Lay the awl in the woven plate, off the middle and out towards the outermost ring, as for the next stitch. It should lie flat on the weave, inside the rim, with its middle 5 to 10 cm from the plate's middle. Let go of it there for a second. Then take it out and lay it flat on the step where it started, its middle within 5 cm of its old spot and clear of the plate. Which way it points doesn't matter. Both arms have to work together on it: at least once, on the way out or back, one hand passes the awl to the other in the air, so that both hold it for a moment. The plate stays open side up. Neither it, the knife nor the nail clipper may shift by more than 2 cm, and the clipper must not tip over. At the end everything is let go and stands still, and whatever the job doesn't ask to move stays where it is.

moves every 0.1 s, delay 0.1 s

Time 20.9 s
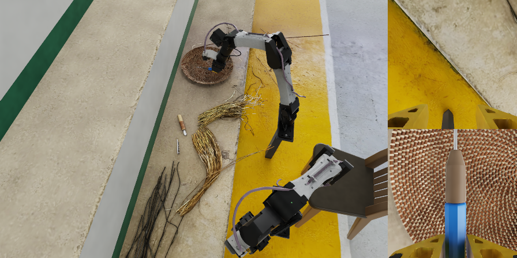C559 R528772513469595506523501597014 L536731284465591477437496578035

R500501501 L503505489498498497500
R500500500 L502506491498499497500
L501505492499499497500
L502505493499499497500
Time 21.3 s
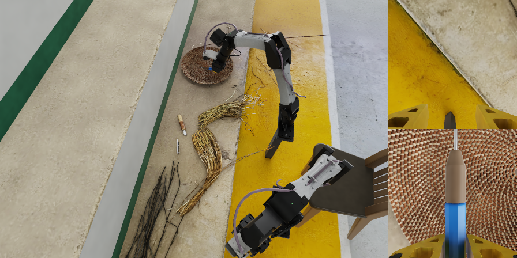C559 R528773513469595506523501597014 L536731283465591475437497577035

L502506494499499497500
L502505494
L501504495
L501504497
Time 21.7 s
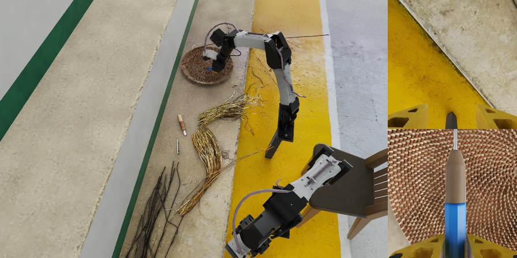C559 R528773513469595506523501597014 L536732282467591475436498577035

L501503498
hold
hold
L501502501
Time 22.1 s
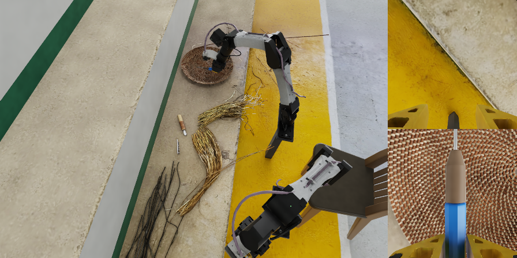C559 R528773513469595506523501597014 L536732281468591474436499577035

L500502501
L500502501
L500502501
L500502501
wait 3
R498512501
R496522503
R498530501
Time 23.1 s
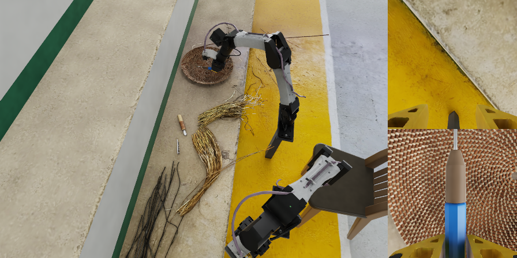C559 R526773515466594509523499597014 L536732281468591474436499577035

R502534496497500498490
R503528495497500498490
R503522495497500498490
R502519495497500498490
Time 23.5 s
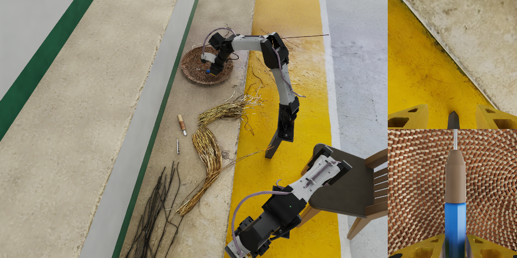C559 R525780516467594509523499597014 L536732281468591474436499577035

R503519495497500498490
R503519494497500498490
R503518494497500498490
R503518494497500498490
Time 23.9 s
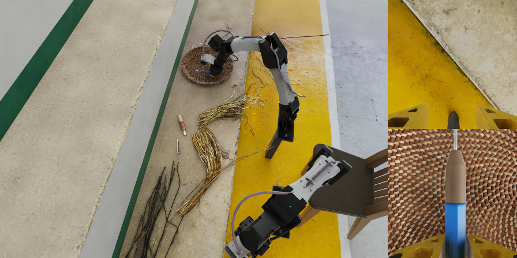C559 R525784516467594508523499597014 L536732281468591474436499577035

R503517494497500498490
R503514493497500498490
R503512493498500498490
R503509493
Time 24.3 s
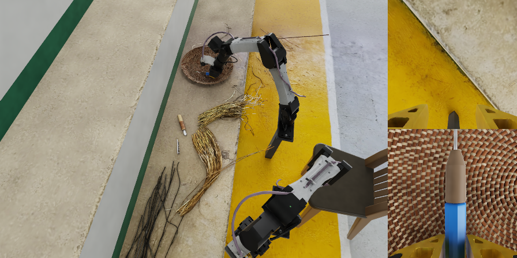C559 R525786516467594508523499597014 L536732281468591474436499577035

R503509493498500498490
R503508493497500498490
R503508493498500498490
R503507494
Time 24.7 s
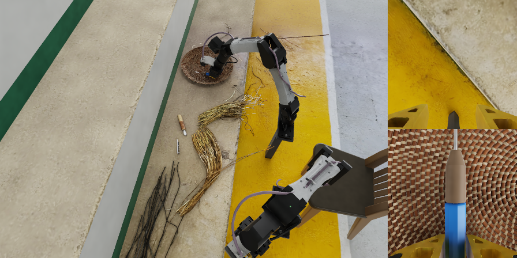C559 R525787516468594508523500597014 L536732281468591474436499577035

R502506495
R500502498
hold
hold
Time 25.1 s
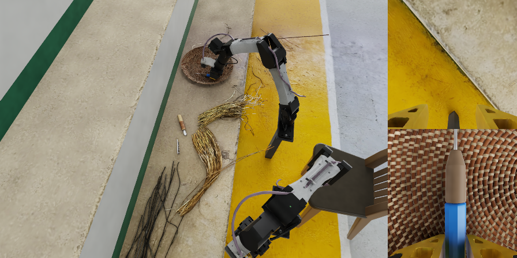C559 R526788515468595507524501597014 L536732281468591474436499577035

R501499500499500500519
R500498500500500500519
R501486499499500500515
R502474499
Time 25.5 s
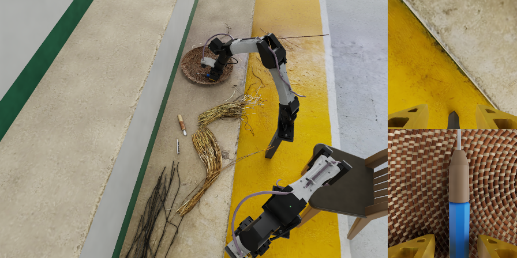C559 R527788514470595505524502597032 L536732281468591474436499577035

R495462504501500500500
R486451508503499502500
R480451513505500504500
R482462511505500503500
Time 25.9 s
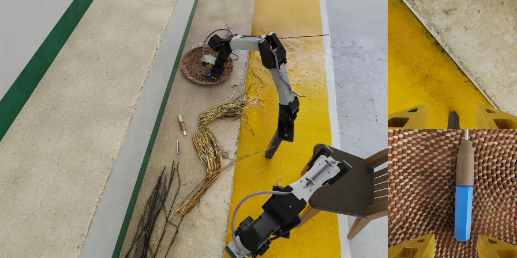C559 R527779515473596503524504597032 L536732281468591474436499577035

R487477505504499502500
R491488503503499501500
R494494501
R495494502
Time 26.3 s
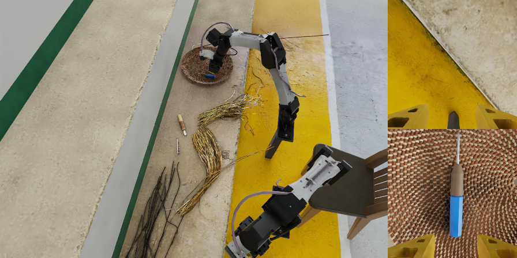C559 R525775515473596504524502597032 L536732281468591474436499577035

R494492502
R494492502
R495493502
R497496501
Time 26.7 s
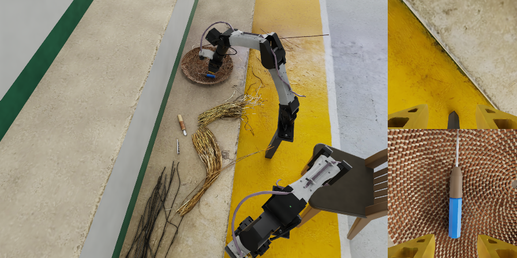C559 R524773516472596506524501597032 L536732281468591474436499577035

R499498501
hold
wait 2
R498512500500501500500
R496521501500503500500
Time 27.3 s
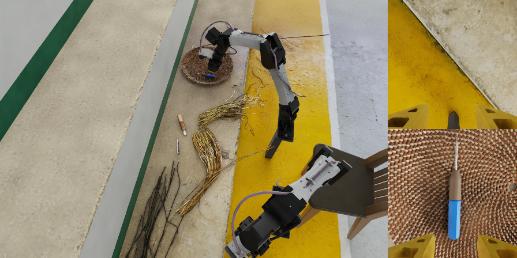C559 R522773517470595507524500597032 L536732281468591474436499577035

R496528500499503500500
R502532496497504498500
R504526495497503497500
R504521495498502498500
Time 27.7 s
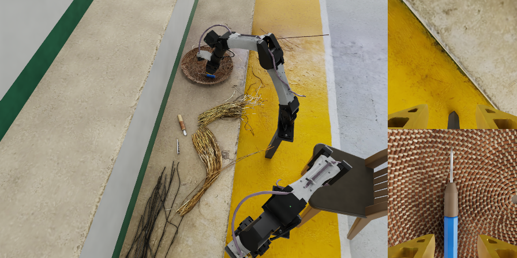C559 R521780518470595508526500596032 L536732281468591474436499577035

R503518496
R503518496
R504519496498501498500
R504519496498501498500
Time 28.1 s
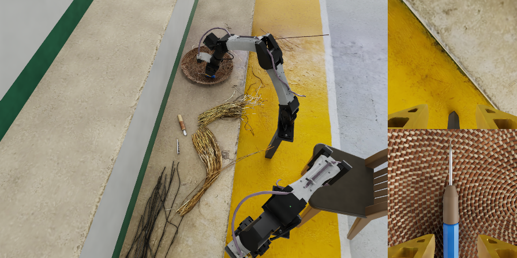C559 R520782518470595509527500596032 L536732281468591474436499577035

R504519495498501498500
R504518495498500498500
R505514495498500498500
R505512495
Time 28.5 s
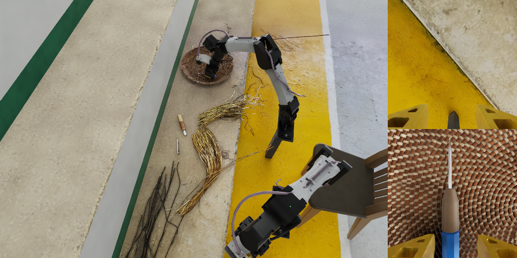C559 R520785518470595508527500596032 L536732281468591474436499577035

R505510495
R505509495
R505509495
R504509496
R503507497
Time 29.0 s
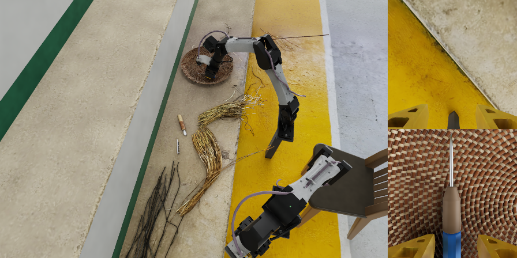C559 R521787517471595508527501596032 L536732281468591474436499577035

R502504498
R501502498
hold
hold
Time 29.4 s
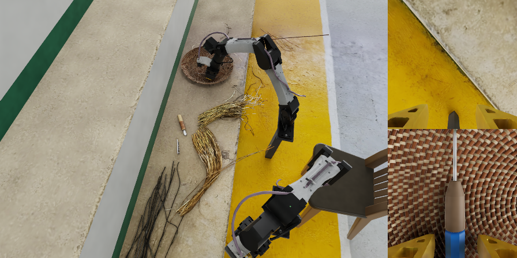C559 R521788517472596507527501596032 L536732281468591474436499577035

R500499501500501500468
R500499501500500500468
R500499501500500500488
R500499501500500500488
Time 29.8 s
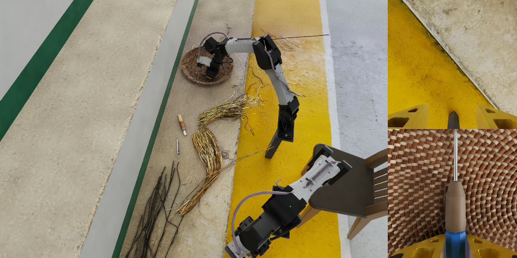C559 R522788516473596506527502596013 L536732281468591474436499577035

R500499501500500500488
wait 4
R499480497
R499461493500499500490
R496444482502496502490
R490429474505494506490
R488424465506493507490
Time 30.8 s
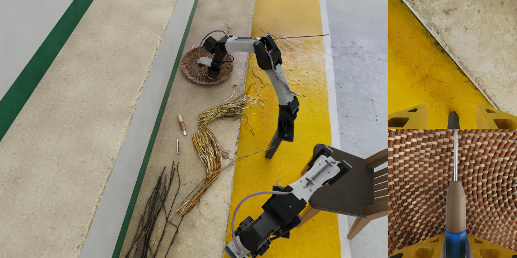C559 R524781509478598501524505597014 L536732281468591474436499577035

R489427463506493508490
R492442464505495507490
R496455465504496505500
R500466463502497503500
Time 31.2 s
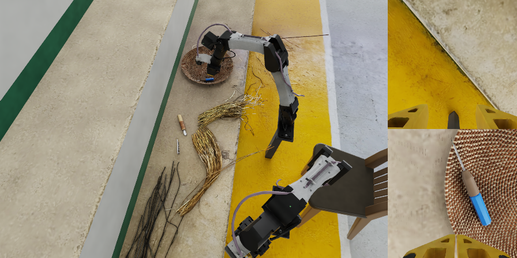C559 R520763495473596502515502599000 L536732281468591474436499577035

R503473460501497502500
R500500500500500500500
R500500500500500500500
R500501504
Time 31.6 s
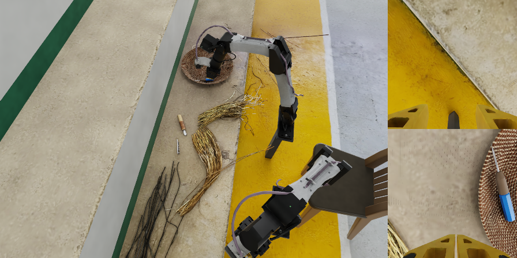C559 R519762490474597501513503599000 L536732281468591474436499577035

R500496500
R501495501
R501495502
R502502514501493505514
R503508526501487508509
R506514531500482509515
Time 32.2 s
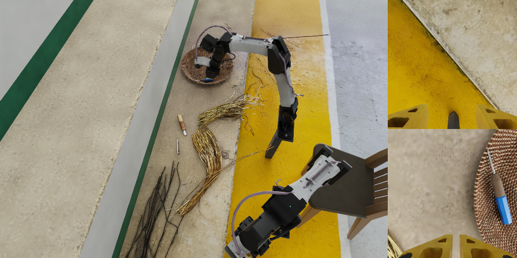C559 R519763495469595502508501600012 L536732281468591474436499577035

R508518528499480508509
R505519519498480507506
R502513507498484505500
R500509505498486506505
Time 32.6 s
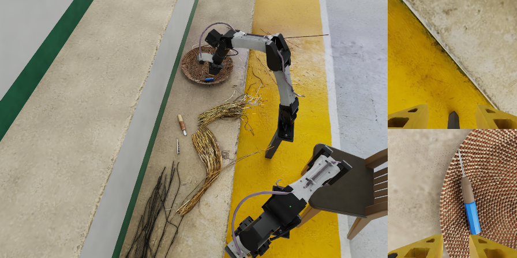C559 R521768503465594497494501600020 L536732281468591474436499577035

R499506506499488506505
R500507509499489506500
R501507509499491505500
R499505508499492505500
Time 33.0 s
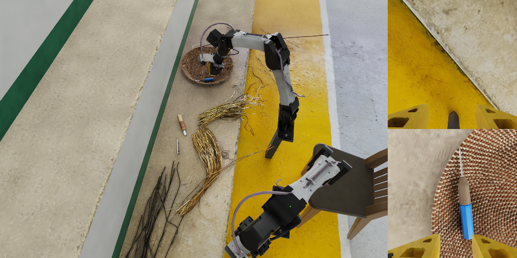C559 R521770505463593493486502599024 L536732281468591474436499577035

R498502508499492506500
R497501509499492506500
R497499511500493507500
R496496508500495506500
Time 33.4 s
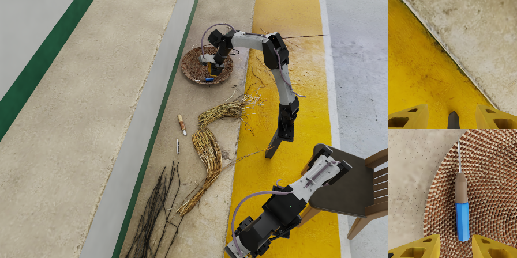C559 R522773507462592490480502598024 L536732281468591474436499577035

R496495505500496505500
R495494503500497505500
R496495503500498504500
R496495503500498504500
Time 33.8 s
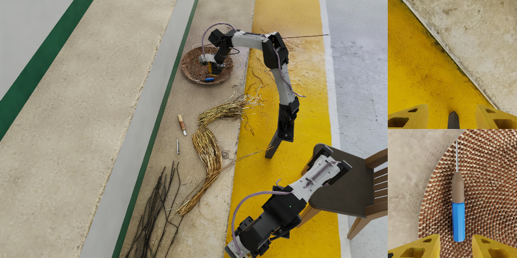C559 R522772507461591489478502598024 L536732281468591474436499577035

R496495503500498504500
R497496503500499503500
R498497503
R499499501
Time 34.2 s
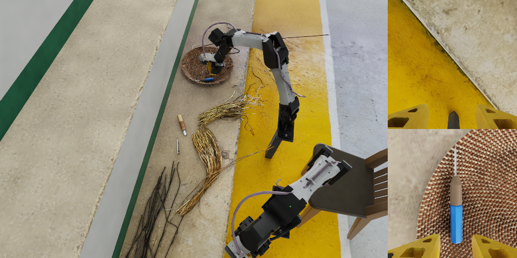C559 R521771508459590489477501597024 L536732281468591474436499577035

hold
hold
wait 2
R499510501498500499500
R497519502496499498500
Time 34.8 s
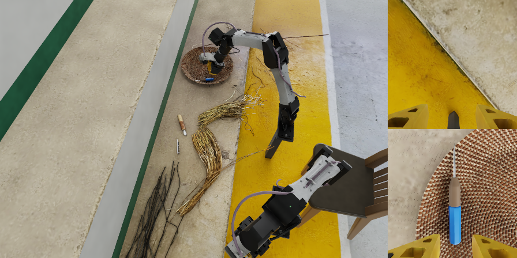C559 R520772508458590488477502597024 L536732281468591474436499577035

R496525502495499498500
R497524500496499498500
R497516499
R496511499
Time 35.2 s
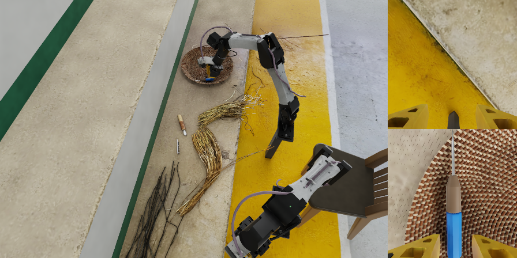C559 R520780509461591484476507597024 L536732281468591474436499577035

R496509498
R498511496
R500514493
R501515492497499498500
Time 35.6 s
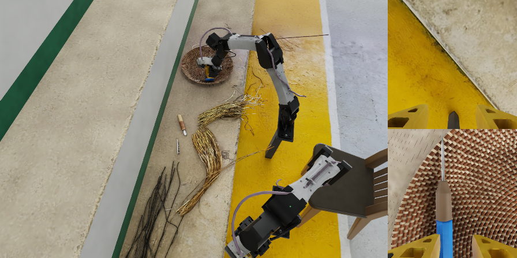C559 R518782511458590486476504597024 L536732281468591474436499577035

R502515490497499498500
R502516490497499498500
R502513490497500498500
R503511490497500497500
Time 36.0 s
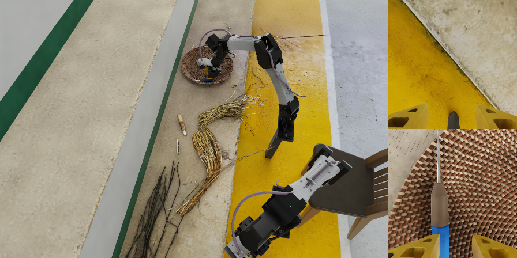C559 R517783511458589486476504597024 L536732281468591474436499577035

R504511490497500497500
R504511490497500497500
R505511490497500497500
R505511491497500497500
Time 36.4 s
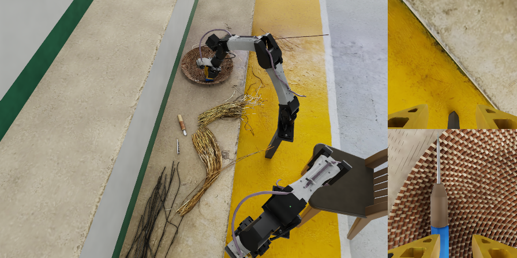C559 R517783510457589485476505597024 L536732281468591474436499577035

R506511492498500496500
R506509494498500496500
R506509494498500496500
R505509494498500496500
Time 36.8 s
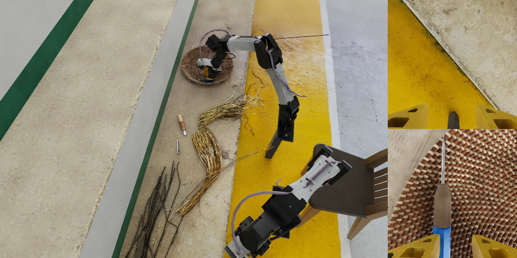C559 R517783510457589485476505597024 L536732281468591474436499577035

R505509494498500496500
R505509495499500496500
R504509495499500497500
R505509495499500497500
R505509495499500496500
R505509495498500496500
R505509495499500496500
R504508496499500497500
R504509496499500496500
R505509495499500496500
R504508496499500497500
R504509496499500496500
R505509495499500496500
R504508496499500496500
R506500497499500496500
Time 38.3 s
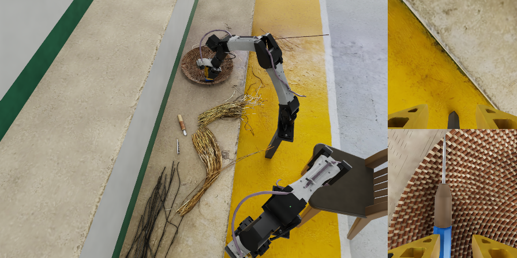C559 R517783510457589485476505597024 L536732281468591474436499577035

R508492498499500497500
R507491497500500497508
R499487502503500501508
R496485503503500502500
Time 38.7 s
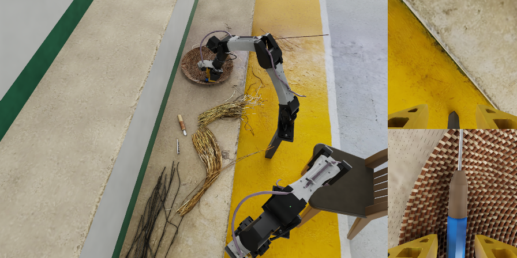C559 R521785507462591481476511597031 L536732281468591474436499577035

R495484504503500502500
R494483504504500503500
R493483506504500504500
R493483506504500504500
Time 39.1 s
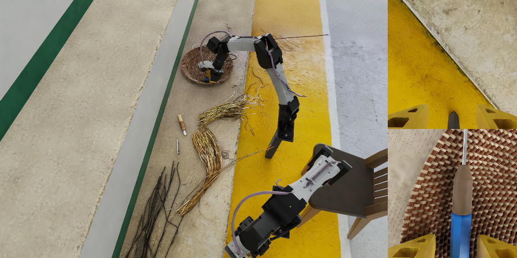C559 R521785507463591481476511597031 L536732281468591474436499577035

R493482506504500504500
R493483506504500504500
R493483506504500504500
R493483506504500504500
R494484505503500503500
R495488504503500502500
R498495501
hold
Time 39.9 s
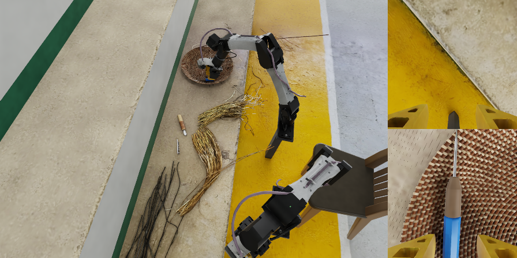C559 R519781508460590484476506597031 L536732281468591474436499577035

R501502499
R502502500
R501502499
R501502499
R501502499
R501502499
R501502499
R501502499
R501502499
R500505499499501500500
R499508499499502500500
R498511498499503500500
R499514496498503499500
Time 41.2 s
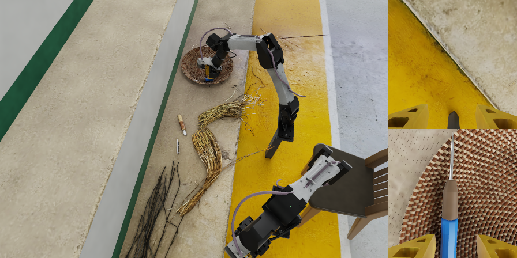C559 R518781509459590486478505597031 L536732281468591474436499577035

R500515494498503498500
R500514496498503498500
R502513496498502498500
R502512497
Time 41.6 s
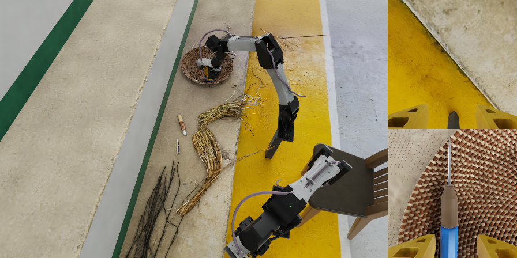C559 R517782508458590486480506598031 L536732281468591474436499577035

R503512497
R503511497
R503511497
R503511497
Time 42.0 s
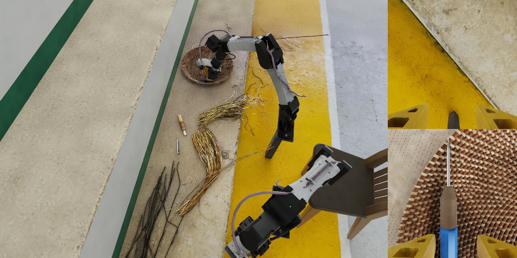C559 R517783508458590486481506598031 L536732281468591474436499577035

R503510497
R502508498
R501506498
R501505499
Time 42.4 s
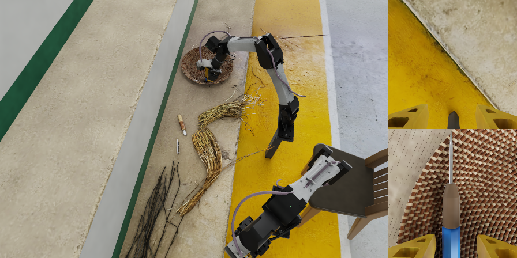C559 R518784508459590486481506598031 L536732281468591474436499577035

R501505499
R501505499
R501504499
R500503500
hold
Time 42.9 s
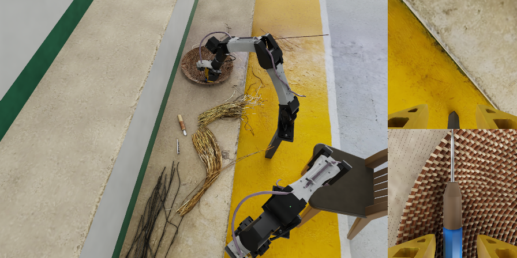C559 R518785508460590485481507598031 L536732281468591474436499577035

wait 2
R499498501
R499498501
R499498501
R499498501
R499498501
hold
R499501501501500501488
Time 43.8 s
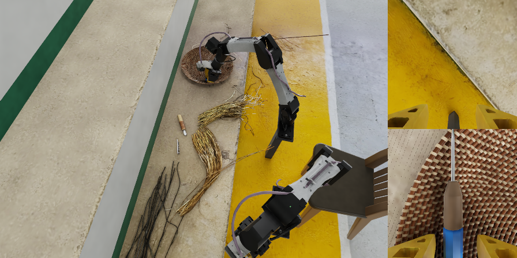C559 R518785507460590485481508598031 L536732281468591474436499577035

R498504502501500501488
R499506501500500500494
R501506499
R501505499
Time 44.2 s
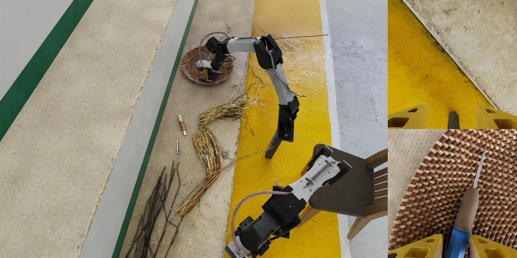C559 R518786508459590486481506598020 L536732281468591474436499577035

R501502499
hold
hold
hold
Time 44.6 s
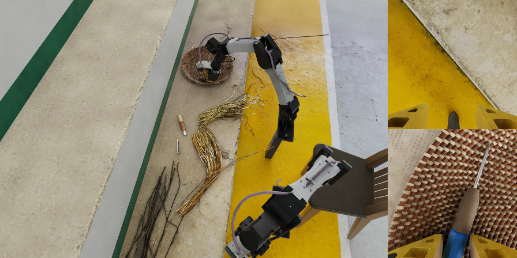C559 R518786508459590486481507598020 L536732281468591474436499577035

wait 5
R501501499500500500481
R501501499500500500481
R501501499500499500484
R502502499500499499486
